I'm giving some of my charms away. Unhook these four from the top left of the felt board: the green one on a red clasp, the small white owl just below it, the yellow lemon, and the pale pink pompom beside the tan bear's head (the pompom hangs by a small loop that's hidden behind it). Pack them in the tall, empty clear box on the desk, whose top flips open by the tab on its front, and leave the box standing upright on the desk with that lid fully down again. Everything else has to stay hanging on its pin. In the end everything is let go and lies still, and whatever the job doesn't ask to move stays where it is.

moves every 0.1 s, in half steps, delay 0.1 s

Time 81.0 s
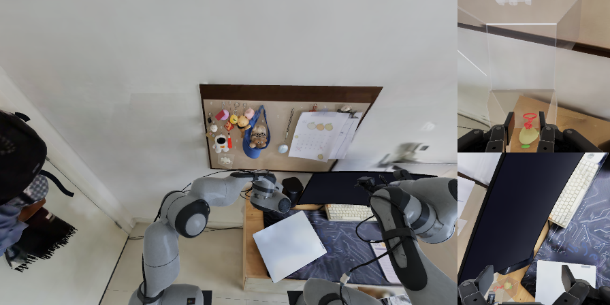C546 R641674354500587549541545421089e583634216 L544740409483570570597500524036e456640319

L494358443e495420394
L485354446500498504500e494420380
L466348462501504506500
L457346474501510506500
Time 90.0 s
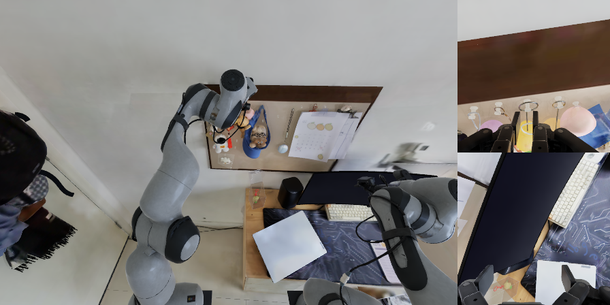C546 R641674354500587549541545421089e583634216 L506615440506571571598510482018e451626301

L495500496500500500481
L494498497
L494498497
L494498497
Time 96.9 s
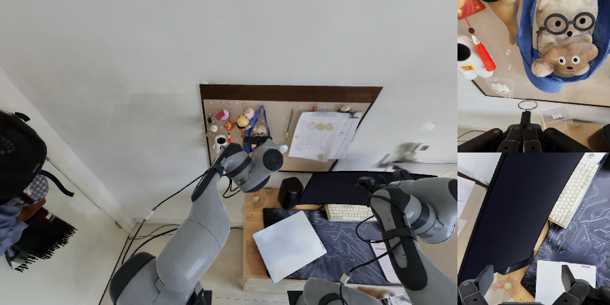C546 R641674354500587549541545421089e583634216 L525668402489571569599507509000e459620262

L570616505507488491499
L574618512505490488499
L574622519504492486500
L574624523501492486499
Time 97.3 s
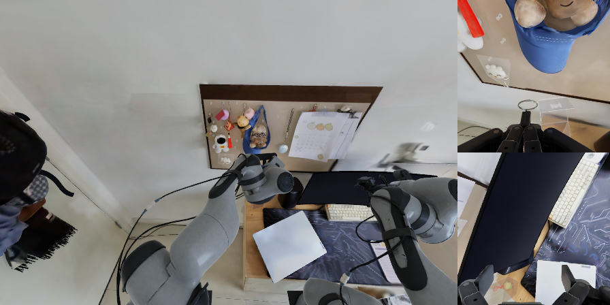C546 R641674354500587549541545421089e583634216 L530688400481567572598509518000e459620272

L578628526497492483500
L581636531495492480499
L585640533493492481499
L584644536495490484499
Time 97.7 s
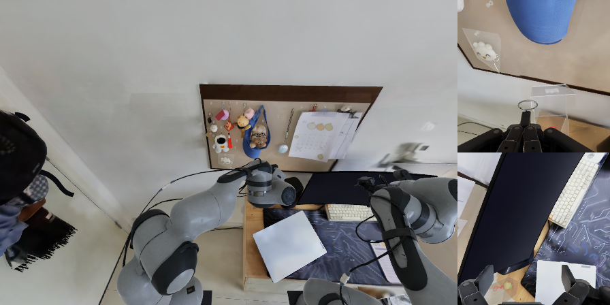C546 R641674354500587549541545421089e583634216 L534708401479567571597506523000e453624293

L570598533497494488499
L560552527501496490499
L549510527504498491499
L539482526508498493500
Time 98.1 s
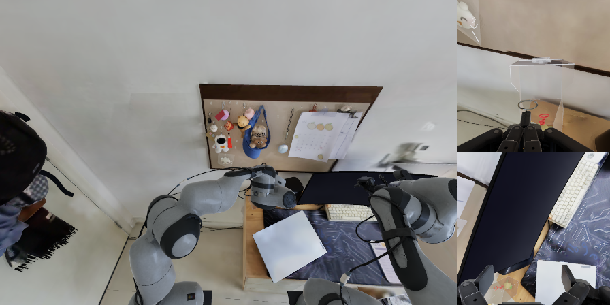C546 R641674354500587549541545421089e583634216 L539724402479571567597504525000e453630307

L535476524509498495499
L535480519509500495500
L534484517509500495499
L534484517509500495499
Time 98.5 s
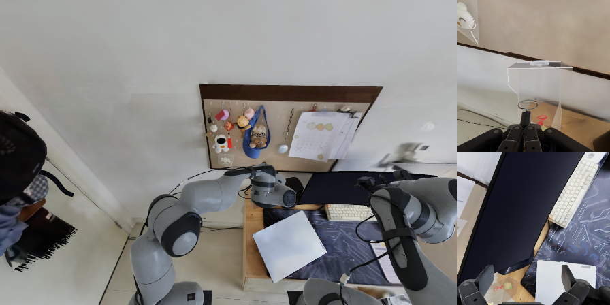C546 R641674354500587549541545421089e583634216 L539723403479571567597504526000e453631308

L534484517509500495500
L534484517509500495500
L534484517509500495499
L534484517509500495499
L530490515504500495500
L522498510
L514506508
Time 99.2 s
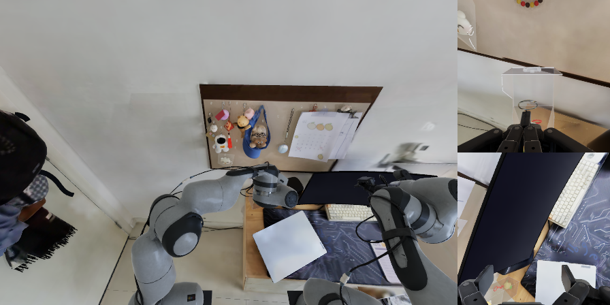C546 R641674354500587549541545421089e583634216 L542720404480569570597501526000e454631308

L507508508
L504508507
L503506505
L505506504
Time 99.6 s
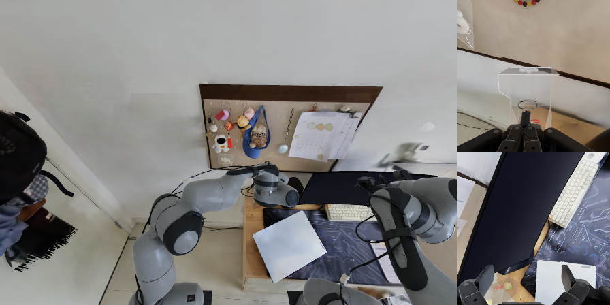C546 R641674354500587549541545421089e583634216 L543720405481569570597501526000e454632309

L504504502
L504504502
L504502502
L504502502
L504502502
L502502503
L498526513
L495550519
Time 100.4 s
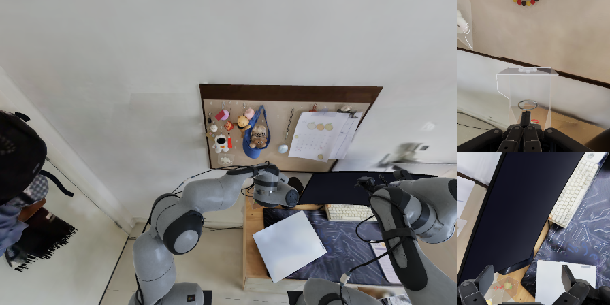C546 R641674354500587549541545421089e583634216 L543721405481569570597501526000e455633311

L494572525
L495586524
L500588516
L504584511
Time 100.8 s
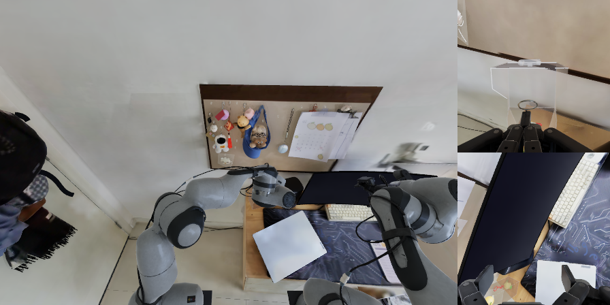C546 R641674354500587549541545421089e583634216 L540731409479568570596502527000e455636315

L509578507
L509572504
L511548503e514516515
L509544504e513514511
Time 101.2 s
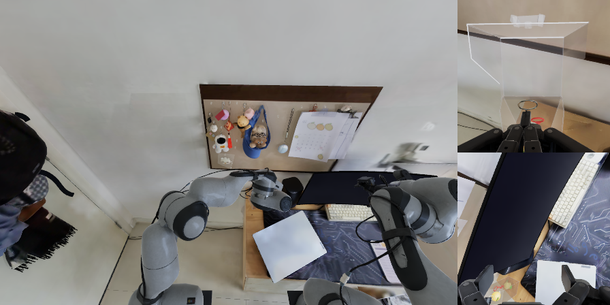C546 R641674354500587549541545421089e583634216 L540743409479569569596503527000e457641320

L508538505
L508534505
L508526502
L508526502
